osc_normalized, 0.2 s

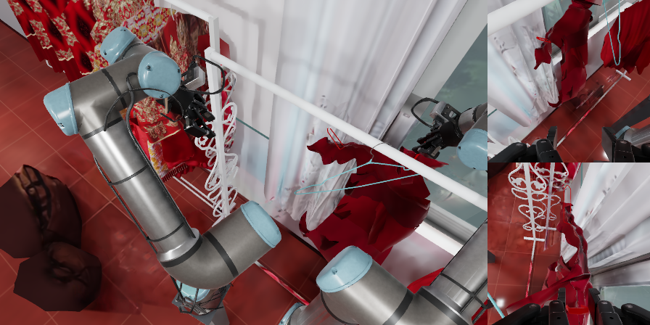R 601 -194 1621, 22 31 -93, 97 -14 18, 29. L 304 337 1715, 28 -43 -86, -83 -55 0, 54. Camera -127 -2 2360, 48 26 -83, 48 -88 0

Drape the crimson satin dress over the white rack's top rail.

[0.010, 0.062, 0.011, -0.001, -0.004, -0.009, 0.99, -0.015, 0.062, 0.012, 0.006, -0.002, 0.015, -0.24]
